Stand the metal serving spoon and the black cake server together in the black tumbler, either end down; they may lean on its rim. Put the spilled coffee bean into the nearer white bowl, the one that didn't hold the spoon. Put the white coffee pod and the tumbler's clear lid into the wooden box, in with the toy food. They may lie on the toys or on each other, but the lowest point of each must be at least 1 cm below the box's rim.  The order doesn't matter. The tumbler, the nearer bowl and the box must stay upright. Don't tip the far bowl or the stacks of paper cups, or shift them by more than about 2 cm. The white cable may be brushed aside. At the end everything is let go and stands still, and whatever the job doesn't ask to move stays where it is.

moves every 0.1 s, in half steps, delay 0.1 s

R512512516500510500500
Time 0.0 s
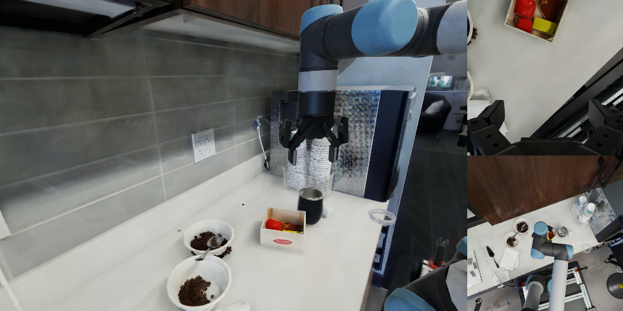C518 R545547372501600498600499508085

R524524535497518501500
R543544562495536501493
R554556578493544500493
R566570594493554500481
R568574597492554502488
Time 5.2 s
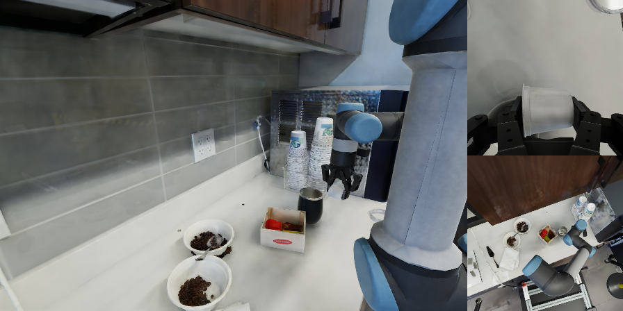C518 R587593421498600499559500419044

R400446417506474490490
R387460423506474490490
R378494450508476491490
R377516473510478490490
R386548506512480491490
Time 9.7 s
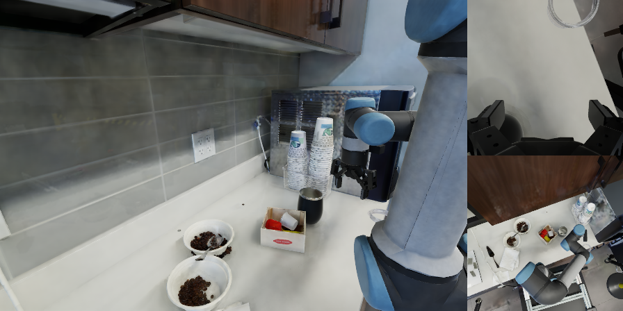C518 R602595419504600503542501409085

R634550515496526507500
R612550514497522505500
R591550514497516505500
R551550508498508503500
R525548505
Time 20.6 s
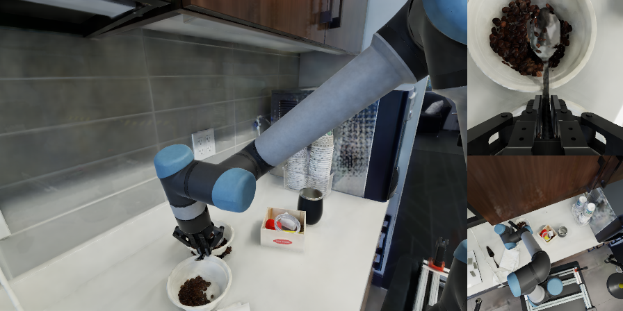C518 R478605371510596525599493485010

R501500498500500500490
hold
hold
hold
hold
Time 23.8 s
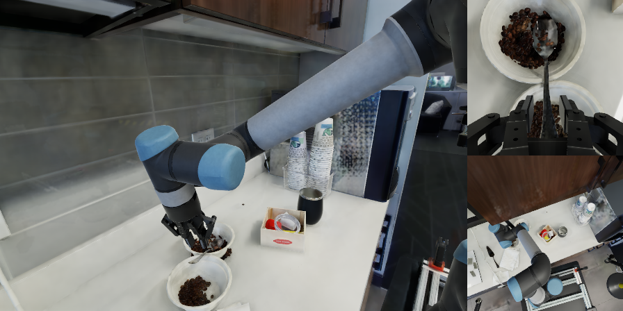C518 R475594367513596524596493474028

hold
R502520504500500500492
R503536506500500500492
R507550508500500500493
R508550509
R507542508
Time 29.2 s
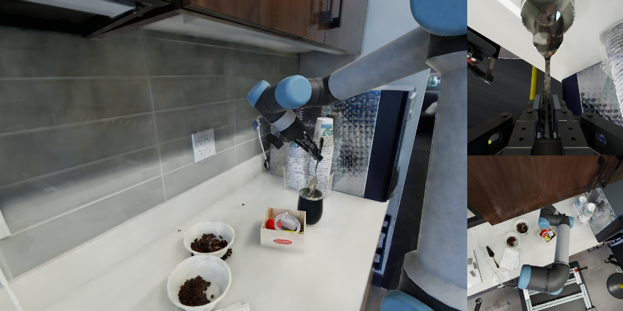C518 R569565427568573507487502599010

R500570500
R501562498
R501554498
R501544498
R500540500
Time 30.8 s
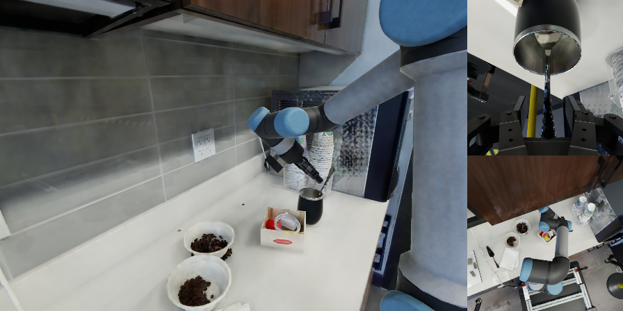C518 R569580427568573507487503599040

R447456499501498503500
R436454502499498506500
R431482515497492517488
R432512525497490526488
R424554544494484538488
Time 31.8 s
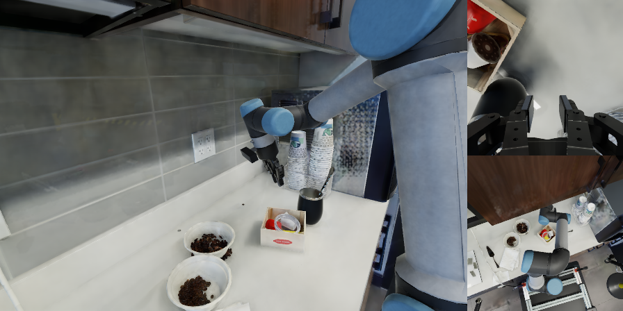C518 R535593442525596507467502594028

R418584559486482545500
R424580551485484538500
R449568533492490521500
R467556520497494510500
R488530509
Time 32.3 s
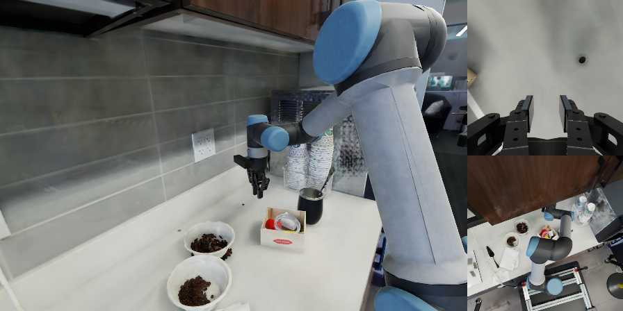C518 R520610451500600500456500590028

R494514503
hold
hold
R479506509
R459510518
R436518527
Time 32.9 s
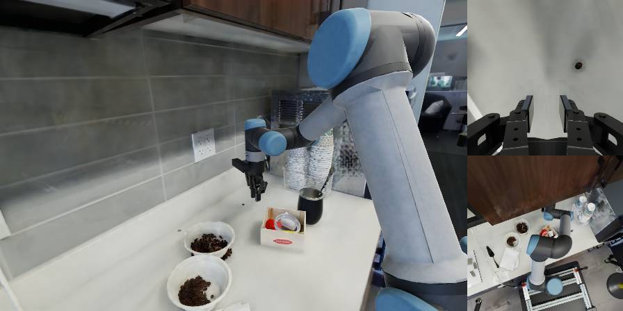C518 R516612453500600500456500590028

R429522531
R446528522
R470532512
R490522501
R495510501
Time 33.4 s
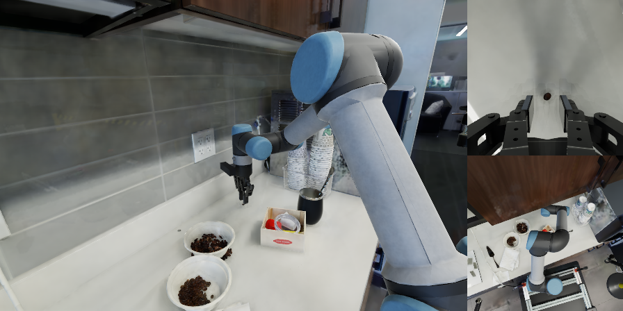C518 R507618458500600500456500590028

hold
hold
R498502499500500500490
R498504499500500500490
R500506500500500500491
R500506500
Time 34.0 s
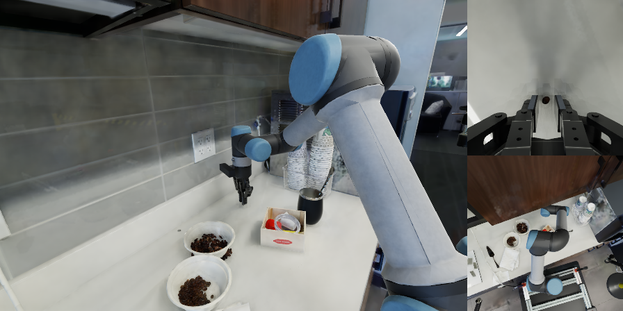C518 R506618458500600500456500590018

R500506500
R501506498
R501506498
R501506498
R500506500
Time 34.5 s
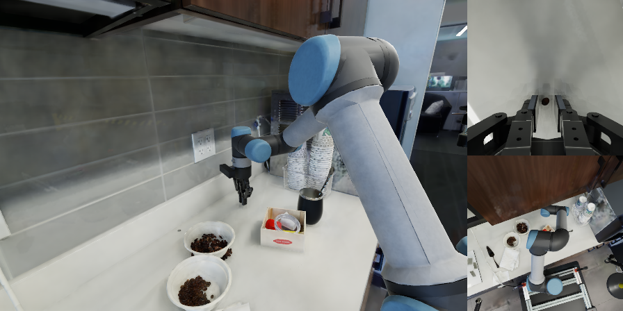C518 R506619458500600500456500590018

R501508498
R501508498
R501504498
hold
hold
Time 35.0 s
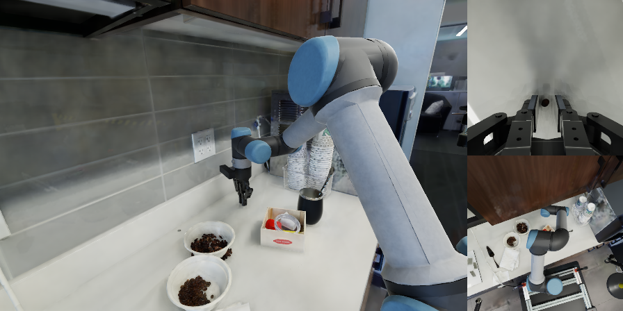C518 R506620458500600500456500590018

hold
R501502498500500500493
R501502498500500500493
R500502500500500500482
R500500500500498500488
R500500500500498500490
R500500500500500500492
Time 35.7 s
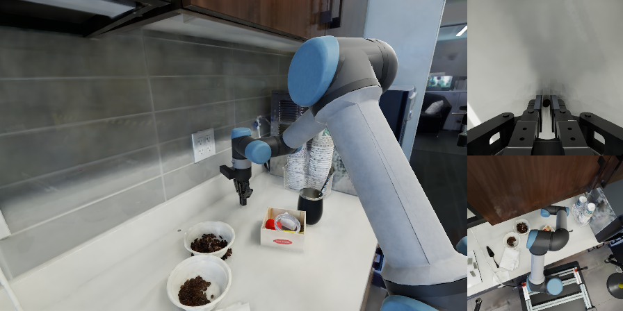C518 R506620458500600500455500589008

R500500500500500500492
R500500500500500500492
R499478497
R499456497
R490444469
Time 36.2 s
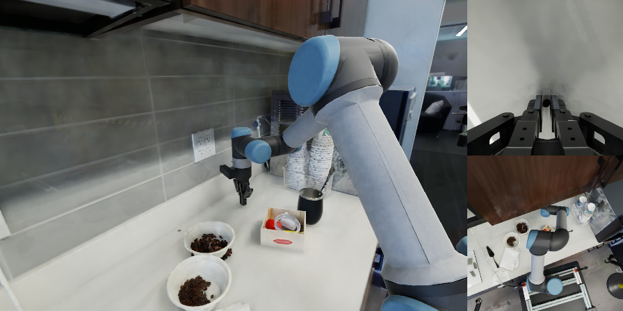C518 R506617457500600500455500590008

R482446443
R469452401
R462454378
R457456362
R457456359
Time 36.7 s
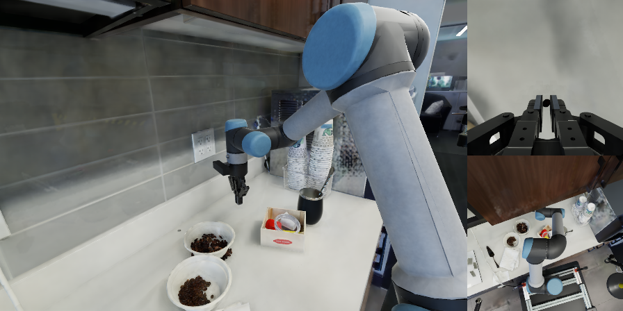C518 R500607435500600500455500590008

R457462359499502502492
R458466358
R458472358
R457478355
R457486355
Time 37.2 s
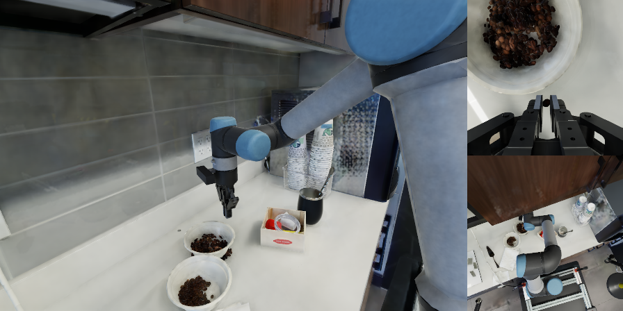C518 R490601402500600499456501590008

R457490355
R457496355
R457500355
R458502360
R462502367
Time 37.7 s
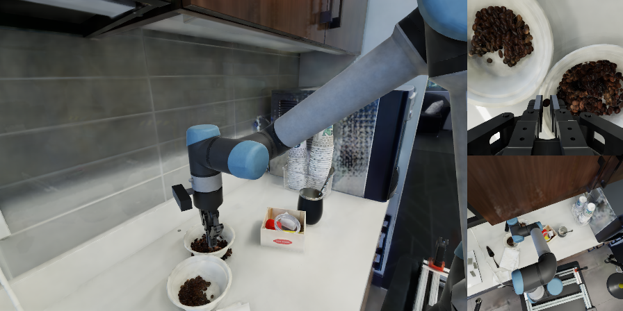C518 R480601369500600499456501590008

R469500394
R477500420
R488498461
R495498485
hold
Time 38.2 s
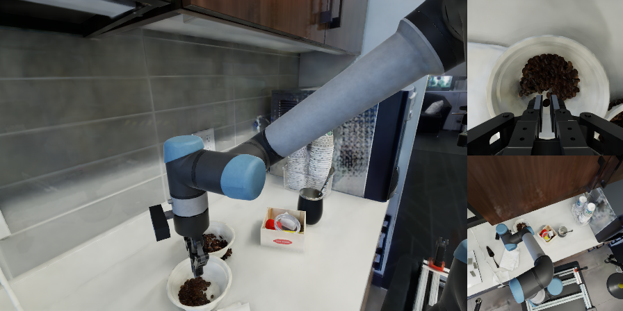C518 R476602353500600499456501590008

hold
R501514503
R502532504
R504554505
R506562506
R505556503
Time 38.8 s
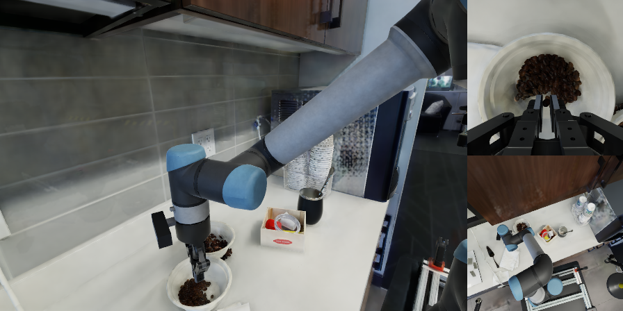C518 R476609353499600499456500590008

R503546502
R502524501501500498516
R502512501501500498516
R502502501501500498516
R500502500500500500507
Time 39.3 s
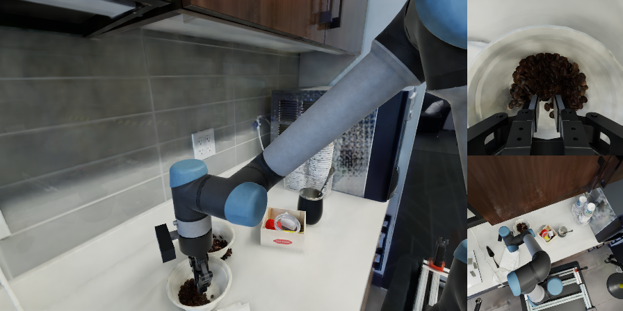C518 R477614354500600500456500590024

hold
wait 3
R500478500
R500456500
R497434489498506503500
R496426479498514508500
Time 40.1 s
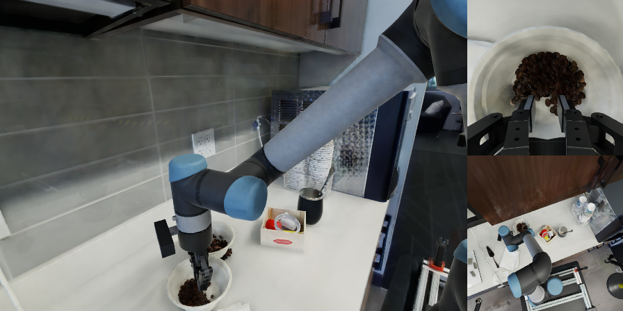C518 R477609353500600499457500590024

R488432445492532521500
R484444419491546532500
R479460393490560541500
R478466386495564545500
R478480379498568547500
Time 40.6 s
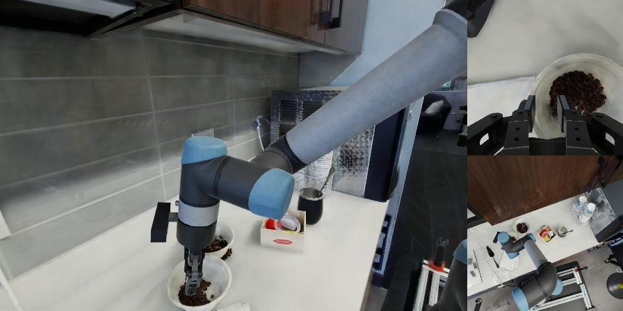C518 R473597335475597499493500600024

R478492379502566548500
R479510384507564543500
R481522389511560541500
R489540420509544528500
R493552448508528518500
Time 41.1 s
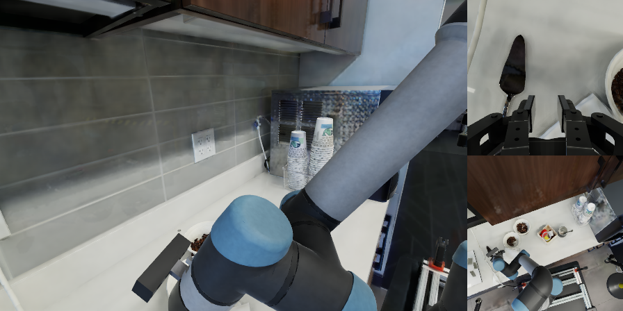C518 R469600310448583523541500591024

R499558481503512506500
R501558491
R503536499
R501516498
hold
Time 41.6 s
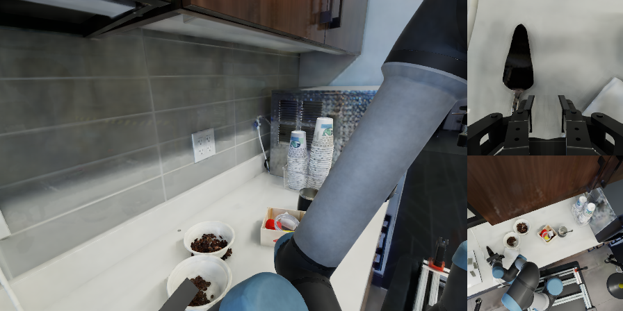C518 R468610307448581527546500589024

hold
R495504485
R488510470
R480516454
R477520448500498500500
R481524461
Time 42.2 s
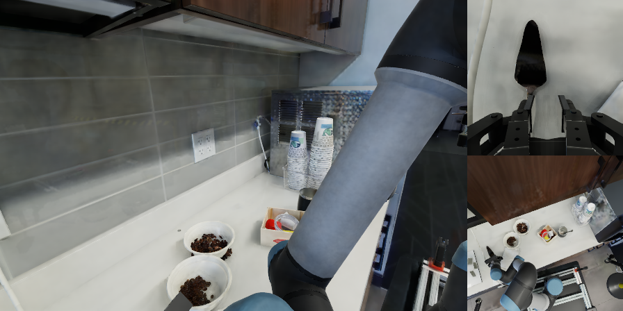C518 R466612300447581527545500589024

R488526477
R495516493
R498506496
hold
hold
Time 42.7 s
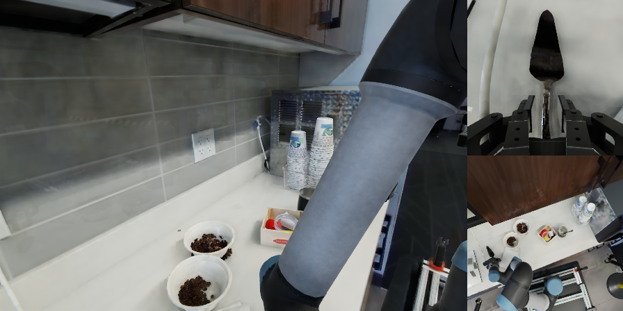C518 R464616298447581526545500589024

R498504499
R498510499
R500512500
R500508500
R500504500
R500504500
R500502500500500500476
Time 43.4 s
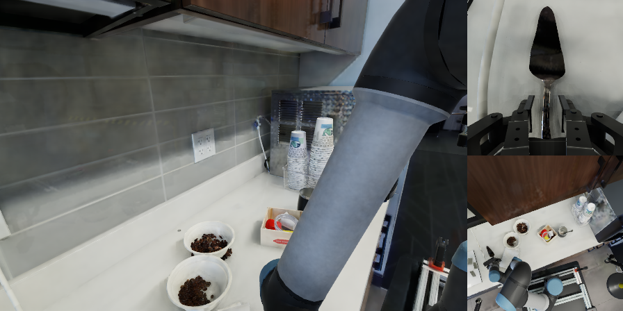C518 R464618298447581526545500589024

R500502500500500500476
R500500500500500500477
R500500500500500500491
R500500500500500500493
R500500500500500500493
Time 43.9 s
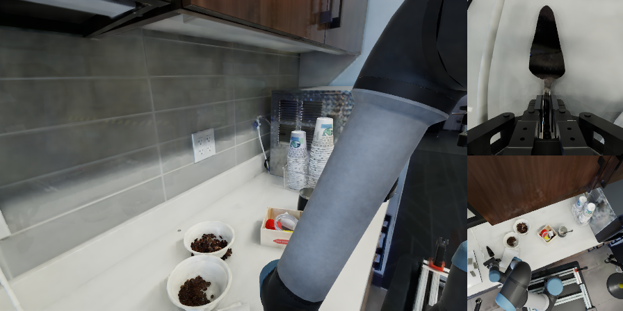C518 R464618298447581526545500589007

R502474504500500500493
R505450507
R505418507
R505406507
R516408523497498494493
R529422542495494488493
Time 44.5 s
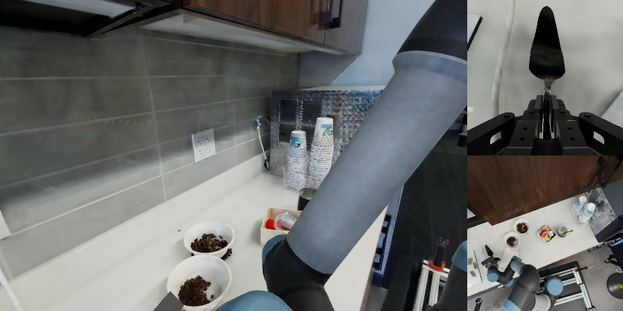C518 R466602299448582526545500589007

R553440577490490478493
R568448597487486471493
R582454614483486465493
R583454615485484466493
R585454616486486464493
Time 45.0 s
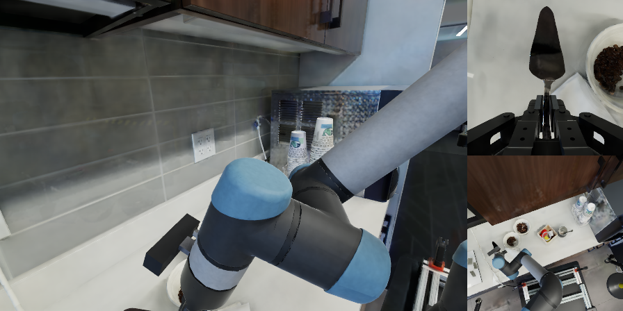C518 R481590321467594512535500594007

R582452617488484465493
R581452616489486463493
R582452617489484463493
R582452617491486464493
R582452617491484464493
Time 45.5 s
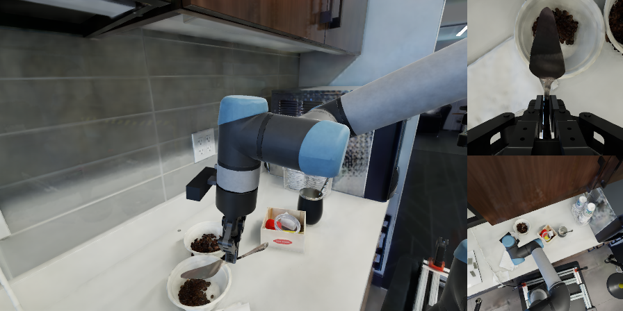C518 R501580347496600501524501597007

R584452618493484464493
R584452618494484462493
R584452618494486462493
R582454617494486462493
R584454618494486462493
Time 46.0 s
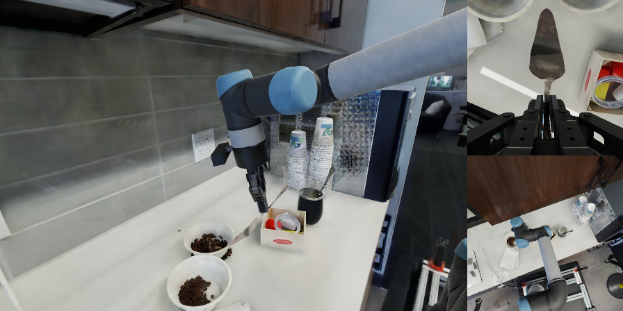C518 R520570374526597496512501599007

R584454618497484461493
R583454620497484461493
R584454618500484461493
R584454618500486461493
R584452618501486462493
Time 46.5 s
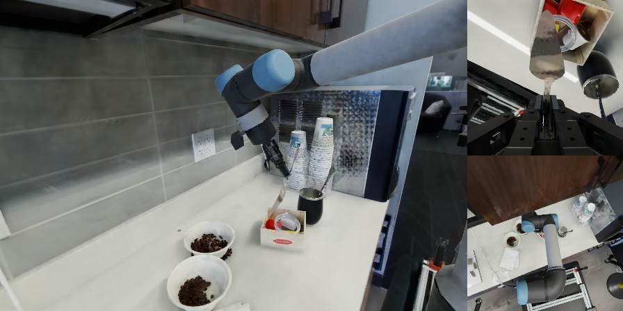C518 R539559401555584500499500600007

R580456613500486463493
R576458609501486466493
R559466585502490473493
R545474566501492478493
R523486532502496489493
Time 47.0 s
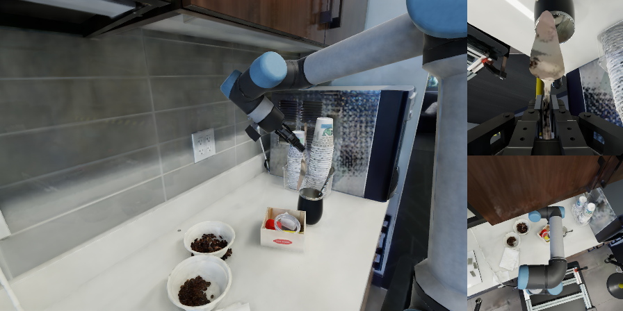C518 R555551423573568507490500600007

R511494513
hold
hold
hold
R521506503500500504493
R540512507499502509493
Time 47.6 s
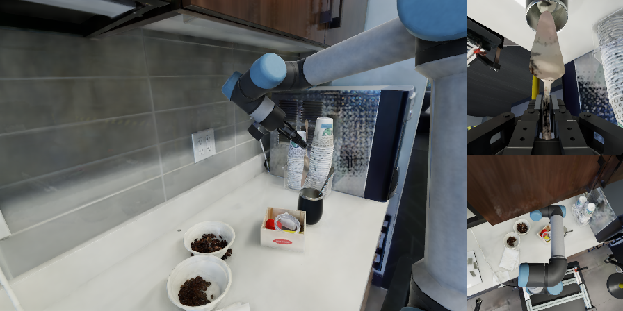C518 R557550425574567508489500599007

R550524506498502511493
R545530505499502509493
R527544502
R513552501
R501560498
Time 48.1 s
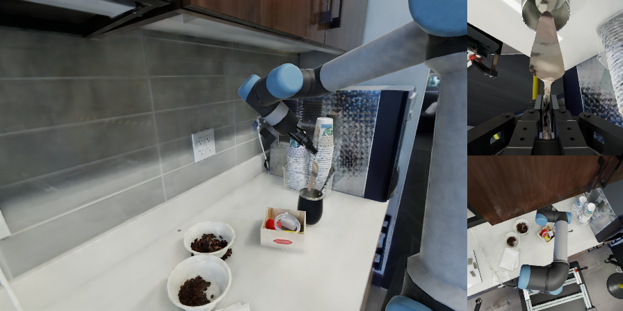C518 R565558426570571507490500600007

R500564500
R500566500
R500566500
R499558497
R498552499
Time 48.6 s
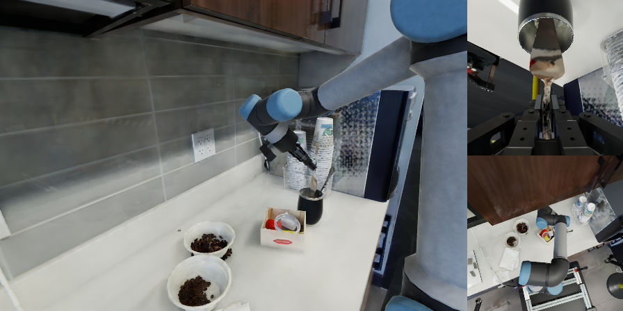C518 R565572426570571507490500600007

R500542500
R500538500
R501524498500500500533
R499512497500500500533
R498502499500500500533
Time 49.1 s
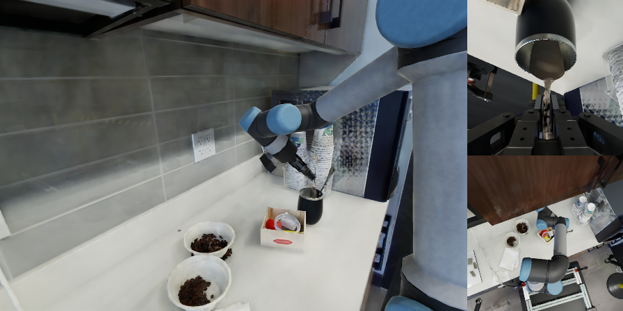C518 R565579426570571507490500600018

R498502499500500500522
R500502500500500500510
hold
hold
R481482496
R464464495
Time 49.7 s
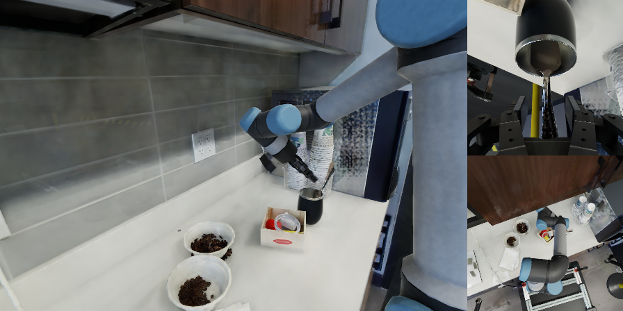C518 R564579426570571507490500600040

R443430495500500500527
R436410495500500500527
R443412495500500500540
R456430496500500500533
R478464499500500500521
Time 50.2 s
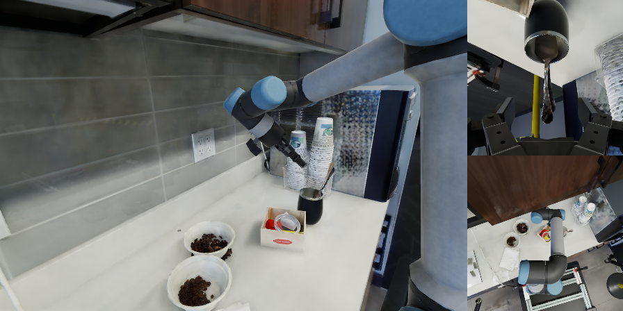C518 R552562425570571507490500600076

R488484500502500501508
hold
hold
hold
hold
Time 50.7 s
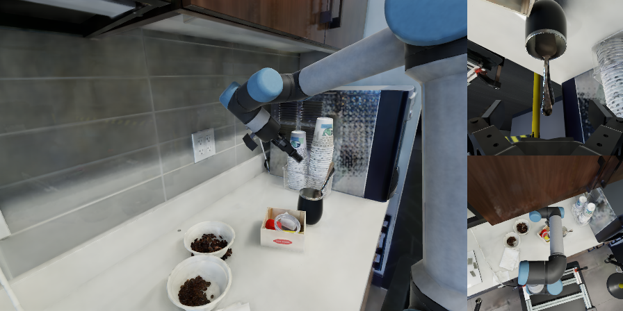C518 R551560425570571507490500600085

hold
hold
hold
hold
hold
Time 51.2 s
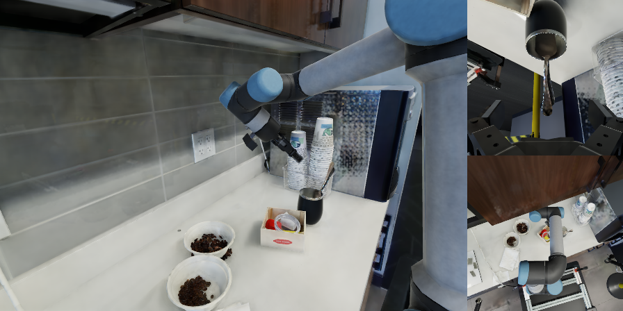C518 R551560425570571507490500600085

hold
hold
hold
hold
hold
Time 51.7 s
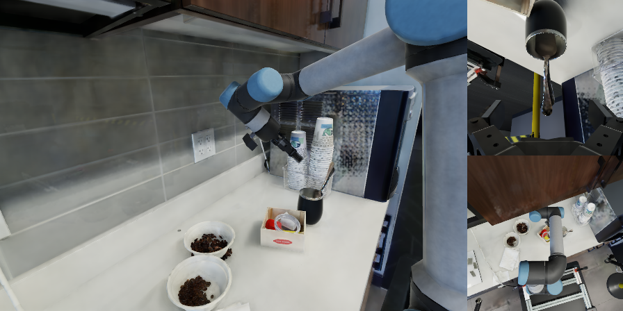C518 R551560425570571507490500600085

done
